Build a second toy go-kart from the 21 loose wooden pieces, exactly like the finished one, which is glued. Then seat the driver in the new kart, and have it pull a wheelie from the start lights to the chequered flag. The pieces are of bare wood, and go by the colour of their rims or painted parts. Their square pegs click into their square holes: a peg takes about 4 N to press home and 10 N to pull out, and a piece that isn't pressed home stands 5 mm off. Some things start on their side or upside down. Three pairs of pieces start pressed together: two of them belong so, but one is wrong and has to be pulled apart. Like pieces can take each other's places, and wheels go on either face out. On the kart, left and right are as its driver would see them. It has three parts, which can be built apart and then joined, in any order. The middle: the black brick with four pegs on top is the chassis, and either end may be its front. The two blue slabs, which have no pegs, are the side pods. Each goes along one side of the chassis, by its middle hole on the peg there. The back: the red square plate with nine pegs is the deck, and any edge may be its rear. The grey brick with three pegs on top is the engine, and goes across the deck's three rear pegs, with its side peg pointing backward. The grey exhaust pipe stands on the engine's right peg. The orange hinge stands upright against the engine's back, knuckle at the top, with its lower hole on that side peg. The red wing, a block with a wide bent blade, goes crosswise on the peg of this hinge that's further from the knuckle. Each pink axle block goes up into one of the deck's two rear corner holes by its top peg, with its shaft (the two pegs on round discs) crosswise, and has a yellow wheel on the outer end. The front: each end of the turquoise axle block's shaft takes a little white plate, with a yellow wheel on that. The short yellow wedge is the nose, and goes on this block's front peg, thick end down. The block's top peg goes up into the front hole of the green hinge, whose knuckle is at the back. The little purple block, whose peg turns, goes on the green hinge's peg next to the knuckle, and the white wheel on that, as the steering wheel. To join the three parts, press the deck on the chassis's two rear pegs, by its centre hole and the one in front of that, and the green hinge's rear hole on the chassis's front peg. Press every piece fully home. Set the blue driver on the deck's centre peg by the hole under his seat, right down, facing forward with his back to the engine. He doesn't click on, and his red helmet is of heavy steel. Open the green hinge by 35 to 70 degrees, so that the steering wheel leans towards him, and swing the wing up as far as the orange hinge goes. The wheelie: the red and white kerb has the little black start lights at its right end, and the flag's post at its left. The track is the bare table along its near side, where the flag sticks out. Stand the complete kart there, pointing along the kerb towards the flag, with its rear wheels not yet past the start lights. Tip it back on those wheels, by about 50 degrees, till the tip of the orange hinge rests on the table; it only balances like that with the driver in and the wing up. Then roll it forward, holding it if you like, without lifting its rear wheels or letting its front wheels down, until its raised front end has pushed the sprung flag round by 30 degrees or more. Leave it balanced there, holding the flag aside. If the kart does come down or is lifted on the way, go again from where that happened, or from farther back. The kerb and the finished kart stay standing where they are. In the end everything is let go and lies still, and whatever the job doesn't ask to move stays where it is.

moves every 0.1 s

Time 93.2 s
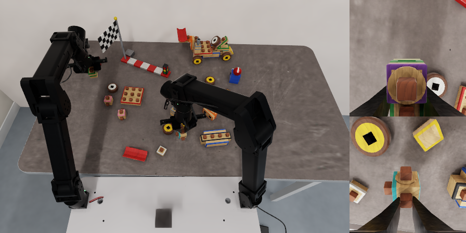C558 R507693351501599489598501517013 L408684422500594534598494516031

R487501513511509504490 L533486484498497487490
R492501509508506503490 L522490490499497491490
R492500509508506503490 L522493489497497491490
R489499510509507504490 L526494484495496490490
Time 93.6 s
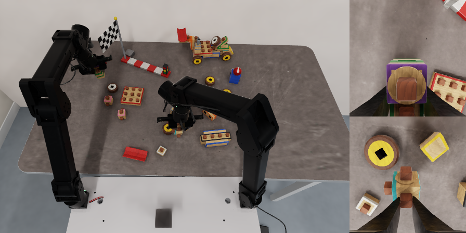C558 R503693354495600499599505510013 L418680418511594532596482520031

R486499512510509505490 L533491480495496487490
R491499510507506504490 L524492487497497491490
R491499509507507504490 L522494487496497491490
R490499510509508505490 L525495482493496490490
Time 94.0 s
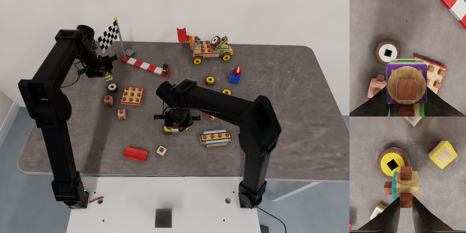C558 R499693356490599508599510502013 L428677412521594527593472525031

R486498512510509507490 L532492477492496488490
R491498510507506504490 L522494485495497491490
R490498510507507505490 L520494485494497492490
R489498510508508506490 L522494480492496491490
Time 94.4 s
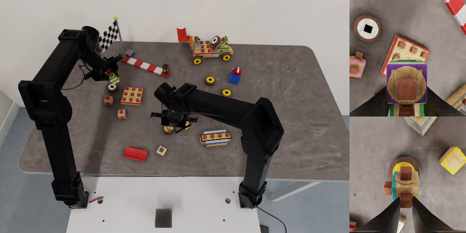C558 R495692358484597516598517494013 L437675405531593521588464532031

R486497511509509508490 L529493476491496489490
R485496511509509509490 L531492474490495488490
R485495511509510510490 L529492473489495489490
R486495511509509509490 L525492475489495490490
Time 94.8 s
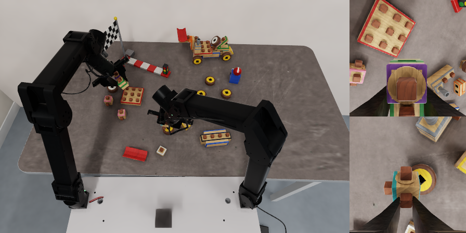C558 R490691360476593526595528486013 L448672396543590512580457541031

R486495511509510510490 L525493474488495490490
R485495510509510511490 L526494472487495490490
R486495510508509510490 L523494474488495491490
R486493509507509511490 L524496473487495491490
